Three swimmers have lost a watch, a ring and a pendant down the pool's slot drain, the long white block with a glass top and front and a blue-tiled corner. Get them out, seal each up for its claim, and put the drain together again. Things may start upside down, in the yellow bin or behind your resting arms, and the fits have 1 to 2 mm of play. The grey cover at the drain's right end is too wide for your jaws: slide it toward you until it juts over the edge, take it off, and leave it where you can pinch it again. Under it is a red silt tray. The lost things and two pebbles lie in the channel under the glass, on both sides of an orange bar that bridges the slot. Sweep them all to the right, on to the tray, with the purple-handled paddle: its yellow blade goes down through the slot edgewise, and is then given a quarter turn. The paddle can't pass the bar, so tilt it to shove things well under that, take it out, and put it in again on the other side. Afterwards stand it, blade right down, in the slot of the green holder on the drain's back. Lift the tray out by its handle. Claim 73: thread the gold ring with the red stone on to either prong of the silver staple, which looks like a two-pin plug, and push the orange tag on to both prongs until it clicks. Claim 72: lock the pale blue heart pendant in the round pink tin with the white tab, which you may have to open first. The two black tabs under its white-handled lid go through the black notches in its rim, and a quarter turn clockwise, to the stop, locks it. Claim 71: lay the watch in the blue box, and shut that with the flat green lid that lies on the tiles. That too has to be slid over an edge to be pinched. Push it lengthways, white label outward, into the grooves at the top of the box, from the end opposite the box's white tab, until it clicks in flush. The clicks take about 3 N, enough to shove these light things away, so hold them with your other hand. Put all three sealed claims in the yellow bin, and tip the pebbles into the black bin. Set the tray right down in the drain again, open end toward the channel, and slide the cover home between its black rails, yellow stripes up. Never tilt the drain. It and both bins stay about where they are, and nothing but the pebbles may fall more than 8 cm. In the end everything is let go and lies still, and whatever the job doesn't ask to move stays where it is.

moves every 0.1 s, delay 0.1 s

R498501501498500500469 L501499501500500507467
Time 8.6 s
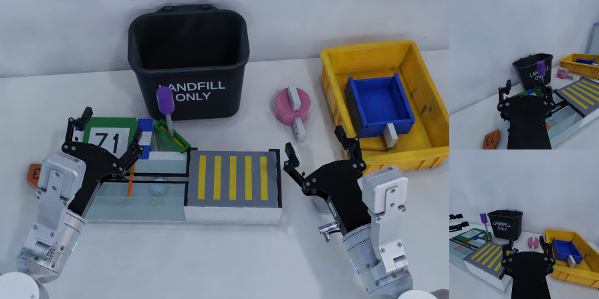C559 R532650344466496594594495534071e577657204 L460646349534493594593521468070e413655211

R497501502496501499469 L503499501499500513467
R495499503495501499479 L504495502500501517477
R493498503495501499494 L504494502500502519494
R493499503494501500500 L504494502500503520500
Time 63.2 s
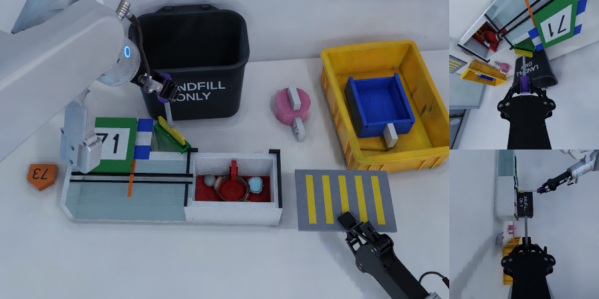C559 R542661319443499582500400499006e620604226 L479639357525587542414500552022e422569263

L499516502
L500516499
L501513498
L500511498e504498501
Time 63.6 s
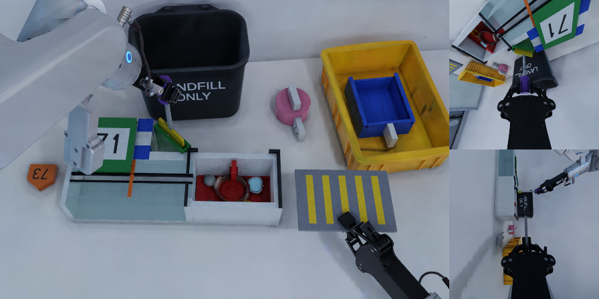C559 R542661319443499582500400499006e620604226 L479643358525587542414500552022e423570264

L499509498e504496500
L500507499
L501508499
L501509499
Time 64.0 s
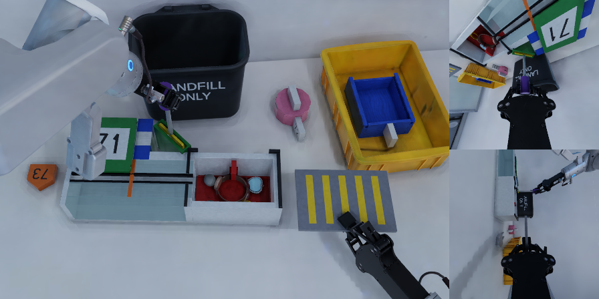C559 R542661319443499582500400499006e620604226 L479646358525587542414500552022e424570264

L500508498
L500505499
L500503499
L500503499
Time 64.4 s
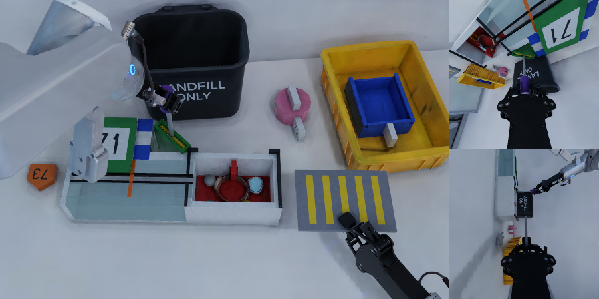C559 R542661319443499582500400499006e620604226 L479647358525587542414500552022e424571264

L500503499
L500503499
L500502499
L500502499
L500502499
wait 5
L500501499499500500518
L500501499499500500518
L500501499500500500516
L499499500500499500505
hold
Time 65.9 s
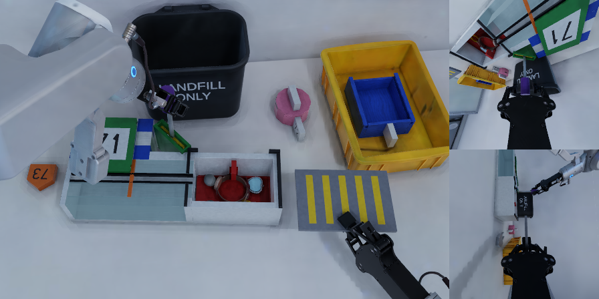C559 R542661319443499582500400499006e620604226 L479648357525588541414500551039e424571264

hold
L499498501
L498486499
L498474497
L500463495502498500500
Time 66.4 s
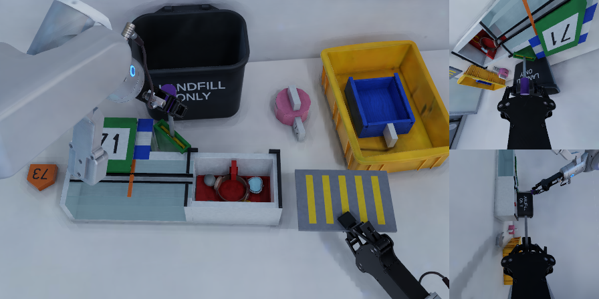C559 R542661319443499582500400499006e620604226 L478644356524588540414500551039e423569263

L503461492503496501500
L516476487504493501500
L527492483505490501500
L527501482503492501500
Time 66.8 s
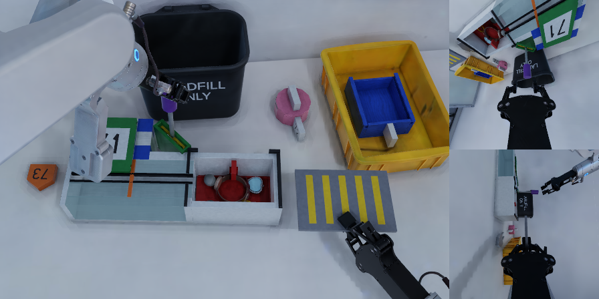C559 R542661319443499582500400499006e620604226 L484636351517586548408497539039e423563261

L526509485502493501500
L525517488503491500500
L527524486502492500500
L524528486501493500500
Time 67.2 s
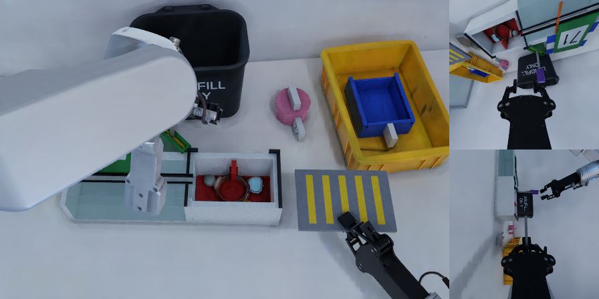C559 R542661319443499582500400499006e620604226 L492642347511584553404496527039e427564263

L521529488501492499500
L519530487501492499500
L517531489501492499500
L514529491500493499500
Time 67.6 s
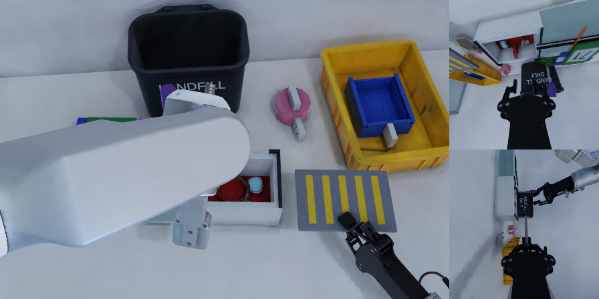C559 R542661319443499582500400499006e620604226 L500654343506583556401498514039e432571266

L510526493500494499500e507524507
L507518496501495499500e503522506
L507516497500496498500
L505512499500497499500
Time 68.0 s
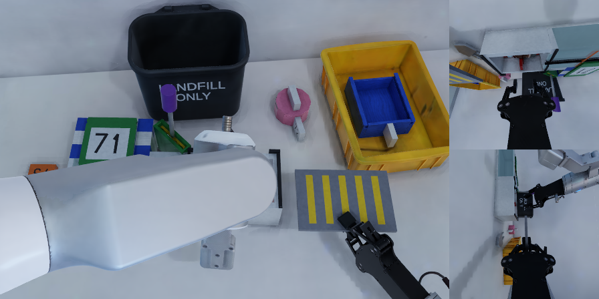C559 R542661319443499582500400499006e620604226 L502661341503582557400499507039e435576268

L503510500500497499500
L502508500
L501508501500498500500e499513502
L501507501e499515502
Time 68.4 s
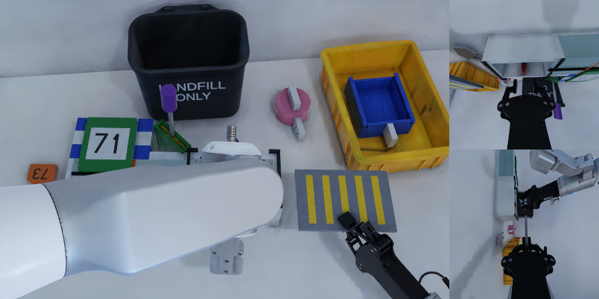C559 R542661319443499582500400499006e620604226 L503665342501582557400499504039e437580268

L503508499500498499500
L501507500500497499500
L501503501
hold
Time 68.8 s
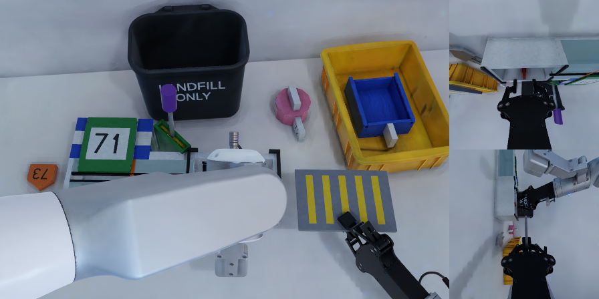C559 R542661319443499582500400499006e620604226 L503668342501582557400500502039e437584269

hold
hold
hold
L500505503501501500489
L500510506501501500489
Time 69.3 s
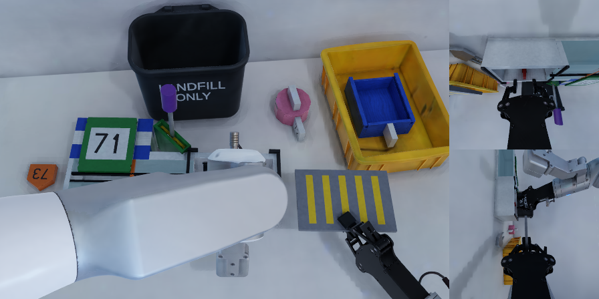C559 R542661319443499582500400499006e620604226 L504668342501582558400500502036e437584269

L499513505500500500491
L499509504
L500507502e498512500
L500508502e498514500
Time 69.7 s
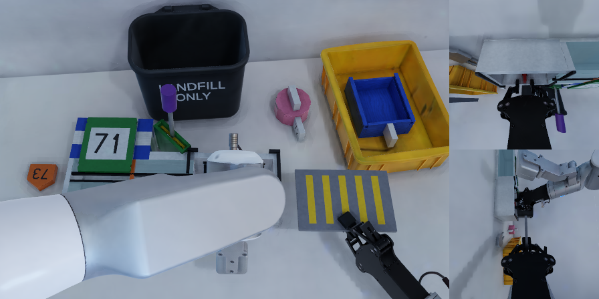C559 R542661319443499582500400499006e620604226 L504672344501581558400500502028e438588269

L499510501
L498508502
L499507502
L500506501
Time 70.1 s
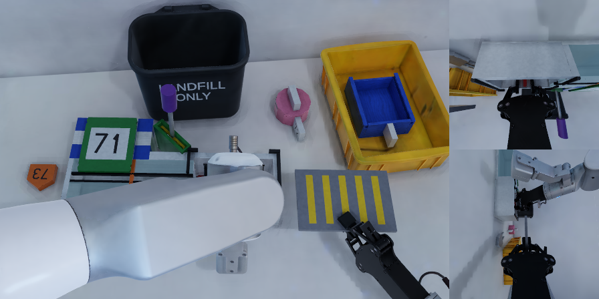C559 R542661319443499582500400499006e620604226 L504674345501582558400500502028e438591269

L500503500e498507500
Le497506500
hold
L498501501
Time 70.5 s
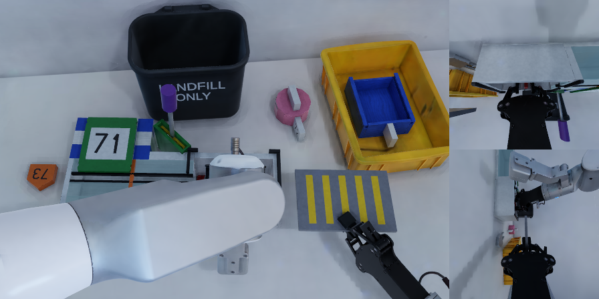C559 R542661319443499582500400499006e620604226 L504675345501582558400500502028e438592269

L498500501
L498500501
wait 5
L500500500500500500472
L500500500500500500472
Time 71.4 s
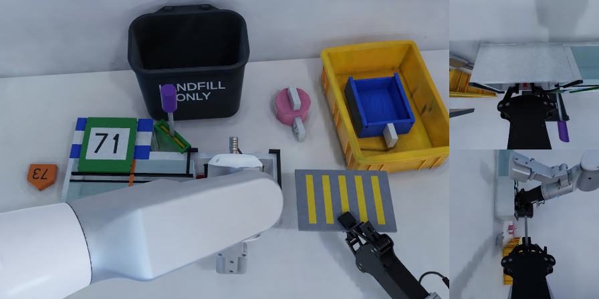C559 R542661319443499582500400499006e620604226 L504675345501582558400500502012e438592269

L500500500500500500483
L500500500500500500492
L500500500500500500492
L500500500500500500492
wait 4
L500492500
L500483500
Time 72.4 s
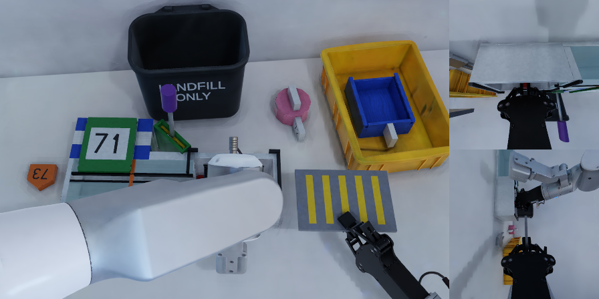C559 R542661319443499582500400499006e620604226 L503674345501582557400500502008e438591269

L501473500
L501468500
L501466500
L501465501e493488499
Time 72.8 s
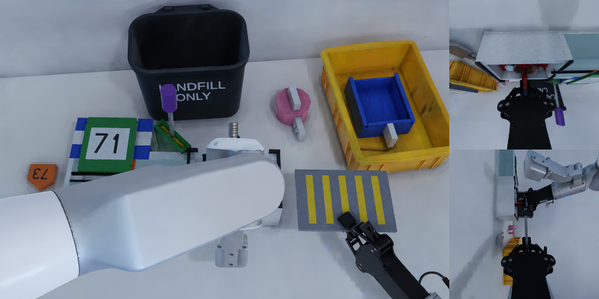C559 R542661319443499582500400499006e620604226 L503664345501582557400500502008e435587269

L496468487501503500492e480486496
L491472472501506499492
L488481465500507500492
L487486467501506500492
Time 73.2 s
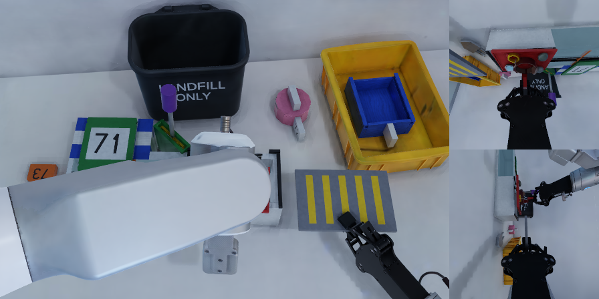C559 R542661319443499582500400499006e620604226 L500654336505582557400500508008e426581267

L488490466501507500492
L492493479500505500492e483484491
L491500480500505500492e484486491
L487505475501507500492
